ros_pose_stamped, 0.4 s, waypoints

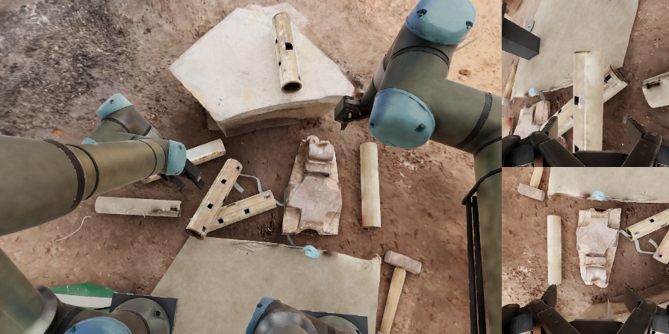R 484 -256 186, 0 0 -100, 0 100 0, 87. L 378 166 -53, -41 -54 -74, 8 79 -61, 87. Camera 161 -45 796, 33 5 -94, 8 -100 -2
right_pose: {position: {x: 0.4841, y: -0.2561, z: 0.1857}, orientation: {x: 0.001, y: 1.000, z: 0.000, w: 0.002}}
right_gripper: {position: 0.0871}
left_pose: {position: {x: 0.3783, y: 0.1657, z: -0.0528}, orientation: {x: -0.102, y: -0.927, z: 0.311, w: 0.185}}
left_gripper: {position: 0.0873}

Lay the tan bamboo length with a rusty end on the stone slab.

right_pose: {position: {x: 0.4628, y: -0.1780, z: 0.1367}, orientation: {x: 0.001, y: 1.000, z: -0.001, w: 0.003}}
right_gripper: {position: 0.0876}
left_pose: {position: {x: 0.3701, y: 0.1558, z: -0.0665}, orientation: {x: -0.102, y: -0.927, z: 0.310, w: 0.184}}
